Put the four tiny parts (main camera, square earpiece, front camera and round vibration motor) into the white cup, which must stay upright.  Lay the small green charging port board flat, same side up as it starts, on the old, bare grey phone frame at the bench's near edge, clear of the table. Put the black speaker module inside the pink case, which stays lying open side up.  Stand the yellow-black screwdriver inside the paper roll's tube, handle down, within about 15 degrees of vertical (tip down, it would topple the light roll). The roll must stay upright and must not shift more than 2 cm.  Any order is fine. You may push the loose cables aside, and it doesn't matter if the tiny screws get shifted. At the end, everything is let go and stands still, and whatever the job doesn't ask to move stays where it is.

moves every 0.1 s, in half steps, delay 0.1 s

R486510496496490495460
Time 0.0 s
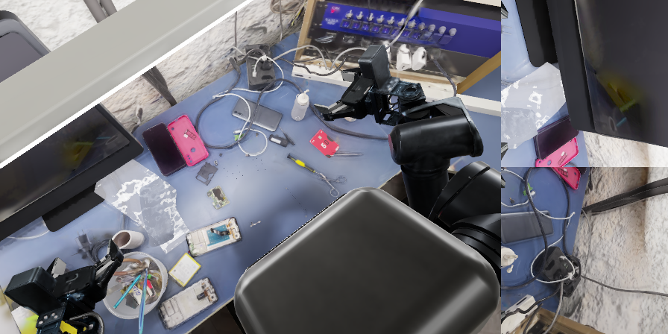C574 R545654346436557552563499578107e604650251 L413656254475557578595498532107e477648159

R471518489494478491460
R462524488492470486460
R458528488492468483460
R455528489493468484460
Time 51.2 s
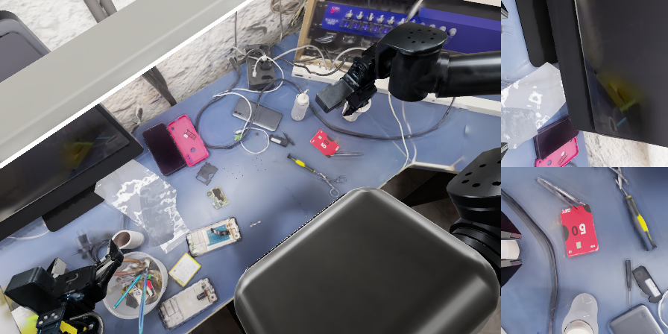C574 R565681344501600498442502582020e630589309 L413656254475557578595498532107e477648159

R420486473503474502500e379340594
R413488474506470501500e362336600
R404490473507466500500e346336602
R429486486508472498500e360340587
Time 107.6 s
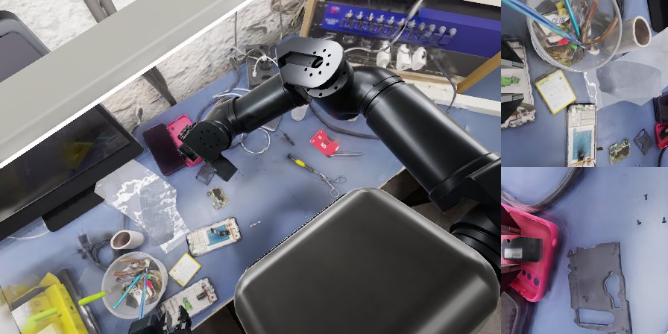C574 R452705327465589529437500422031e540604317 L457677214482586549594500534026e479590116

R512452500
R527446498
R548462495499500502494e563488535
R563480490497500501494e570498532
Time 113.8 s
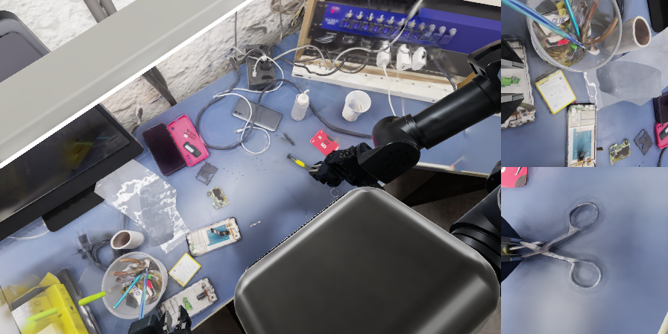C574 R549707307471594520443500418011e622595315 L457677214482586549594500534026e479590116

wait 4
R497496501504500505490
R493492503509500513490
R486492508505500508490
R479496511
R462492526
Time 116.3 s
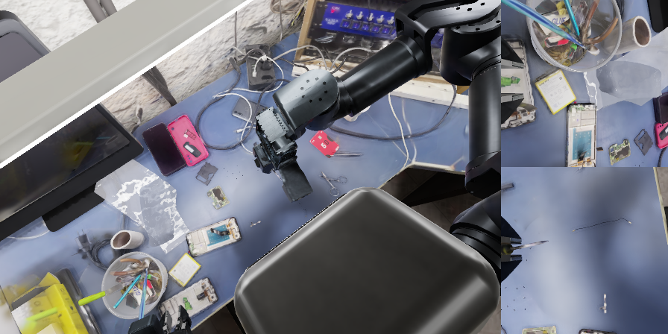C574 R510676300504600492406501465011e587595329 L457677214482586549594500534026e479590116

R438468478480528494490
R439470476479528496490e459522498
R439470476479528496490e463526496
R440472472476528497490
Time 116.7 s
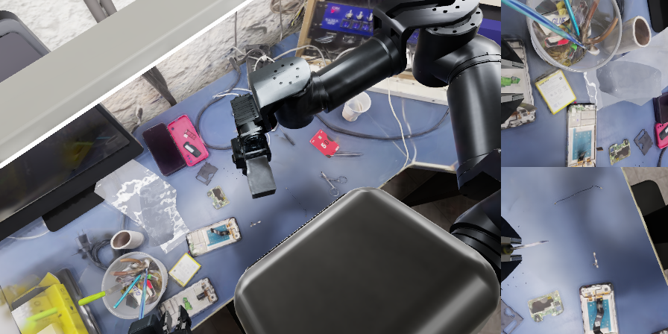C574 R499670296505597477401501483011e579597329 L457677214482586549594500534026e479590116

R438474471477528500490
R437476472476530501490
R438476471476530501490
R439478473477528502490
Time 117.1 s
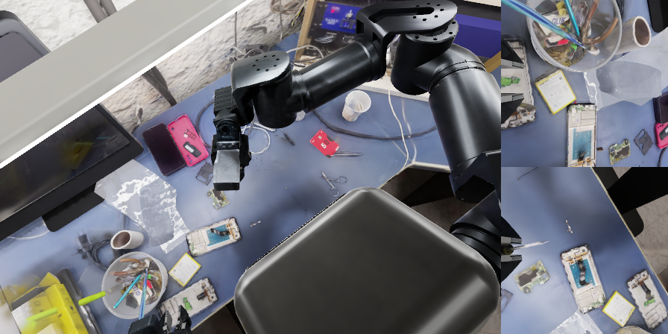C574 R487665290498591459400500506011e572602328 L457677214482586549594500534026e479590116

R438478471476528504490
R438480471476530504490
R439482469477528507490e479542480
R440484467476528508490e483546478
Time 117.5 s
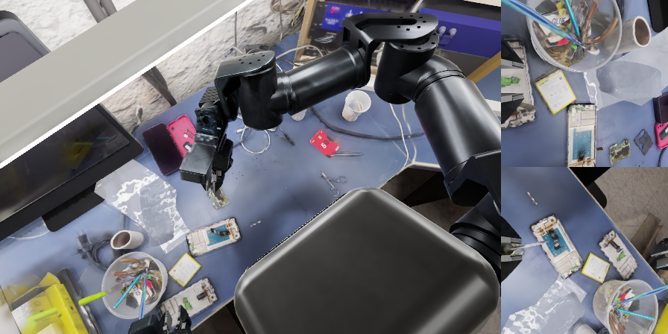C574 R473661284483582445404499529011e566608325 L457677214482586549594500534026e479590116

R440486465474530507490
R440488467478528510490
R439488466478528512490
R440490467476528511490
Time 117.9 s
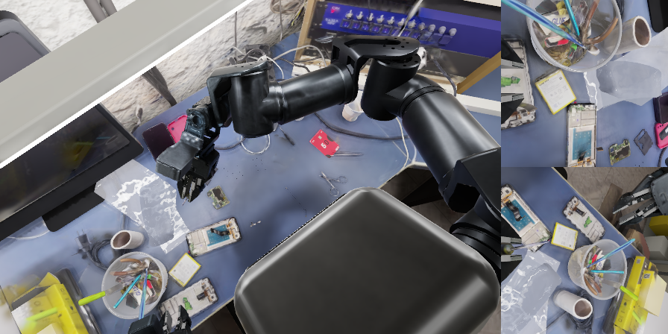C574 R461659278466572439412499547011e564615321 L457677214482586549594500534026e479590116

R441490466476528511490
R441492466478528512490
R442494464479528515490e490562451
R441496466480530516490e493566444
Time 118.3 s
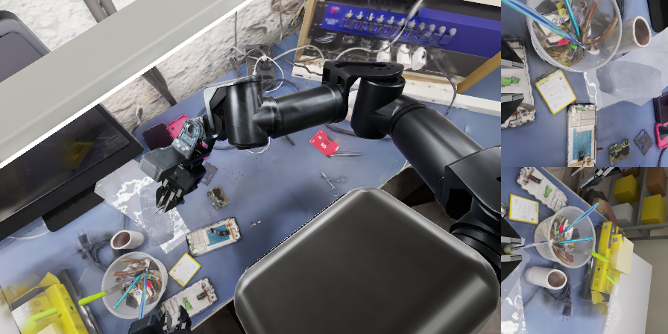C574 R449657272446558439424498565011e561625314 L457677214482586549594500534026e479590116

R442496461479528515490
R443494459479528518490
R441494463481528519490
R443496462484526518490
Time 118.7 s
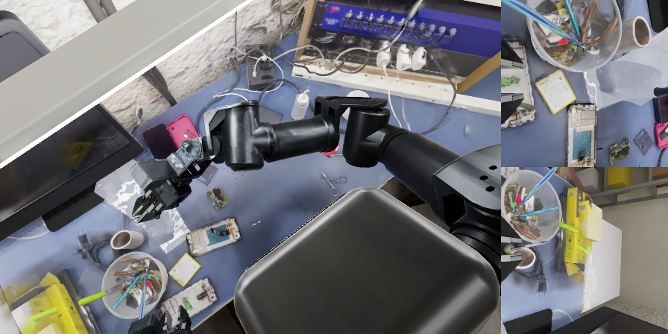C574 R434656265425540448442499582011e559637301 L457677214482586549594500534026e479590116

R444494465486526519490
R467496474490516512490
R473500479493504503490
R467496484e467488503
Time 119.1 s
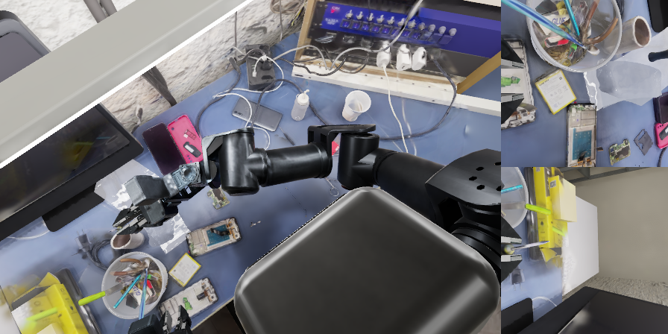C574 R427656260418532453451501587011e556641294 L457677214482586549594500534026e479590116

R467492484e466482509
R473492490
R479494492
R481494493
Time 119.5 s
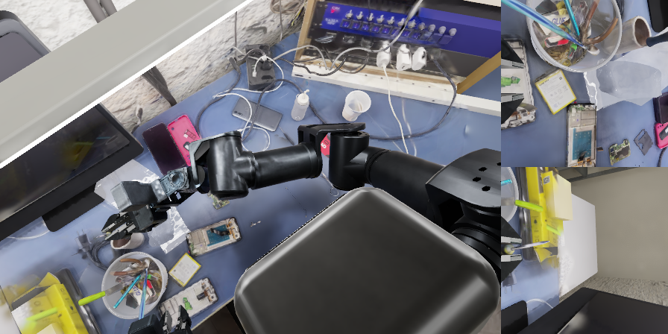C574 R422656257418532453450501587011e551639294 L457677214482586549594500534026e479590116

R484494495
R486494496e485482517
R489494495e487480520
R492498502
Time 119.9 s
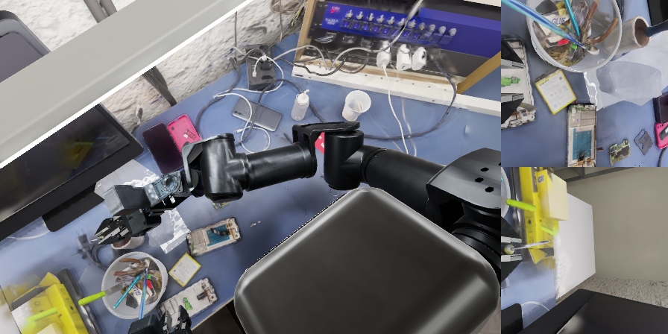C574 R420655256418532453451501587011e549638294 L457677214482586549594500534026e479590116

R490496501
R489494498
R494494499
R497496501e496490510
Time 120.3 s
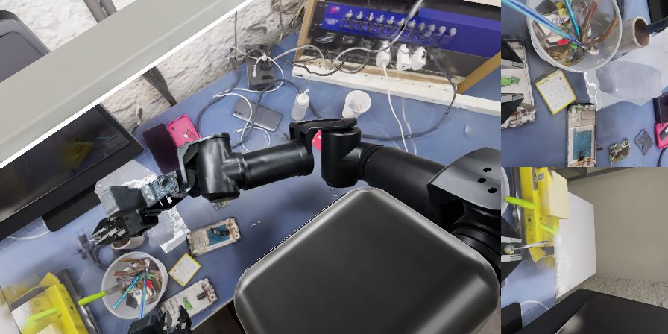C574 R418655255418532453451501587011e547636295 L457677214482586549594500534026e479590116

R499496502e498490511
R500498504
R498496503
hold
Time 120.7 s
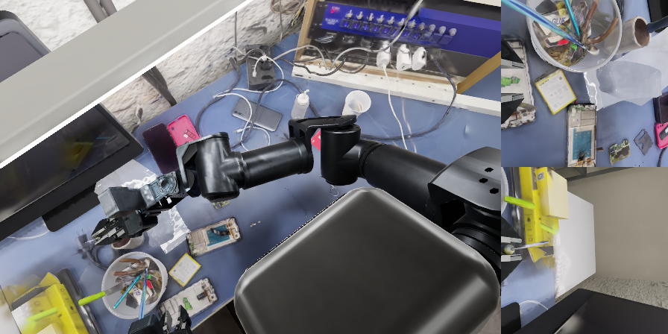C574 R418655256418532453450500587011e547636296 L457677214482586549594500534026e479590116

hold
hold
hold
hold
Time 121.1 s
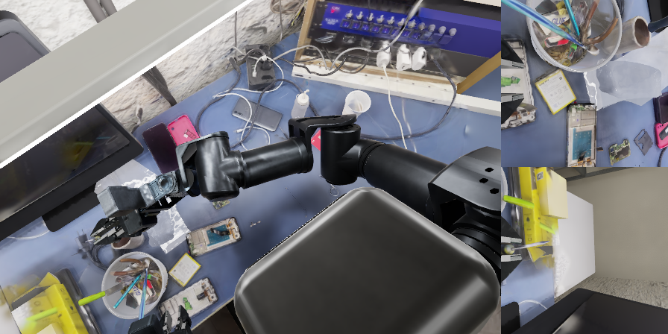C574 R418655256418532453450500587011e547636296 L457677214482586549594500534026e479590116

R500512500
R500522500
R503534499
R502542497
R502550497e499502497
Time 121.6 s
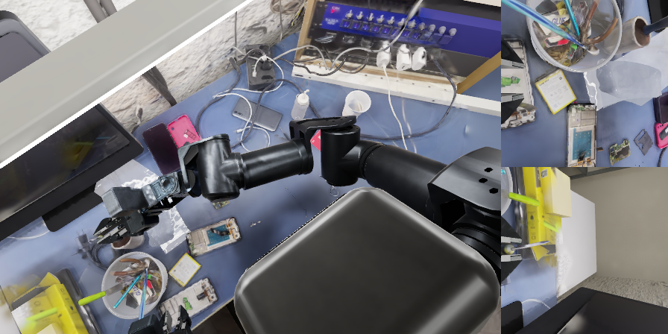C574 R418661256417531453451500587011e547636295 L457677214482586549594500534026e479590116

R503554495e498502496
R502552501
R500544500
R501536494
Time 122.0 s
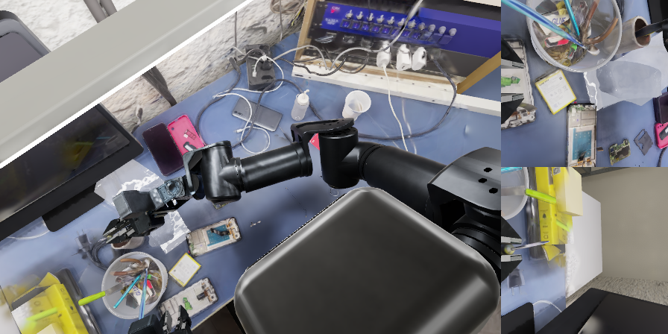C574 R418670256417532453451500587011e547637294 L457677214482586549594500534026e479590116

R501522494
R500516496
R500516496e495496504
R502518497e495494504
